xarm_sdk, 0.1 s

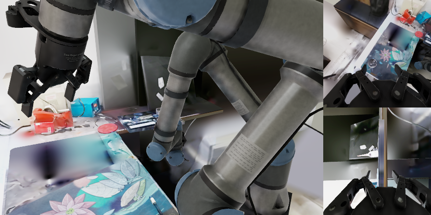R 590 -476 4, 72 -69 0, 1 2 -100, 70. L 376 265 420, 47 0 -88, 1 -100 0, 88. Camera -49 529 596, 49 -79 -37, -85 -52 0
right.set_servo_cartesian([590.1, -476.3, 4.1, -90.3, 1.3, -133.9])
right.set_gripper_position(681)
left.set_servo_cartesian([375.5, 264.5, 420.1, -180.0, -28.3, 0.4])
left.set_gripper_position(850)

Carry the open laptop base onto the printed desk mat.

right.set_servo_cartesian([601.9, -487.9, 3.3, -90.3, 1.2, -133.9])
right.set_gripper_position(546)
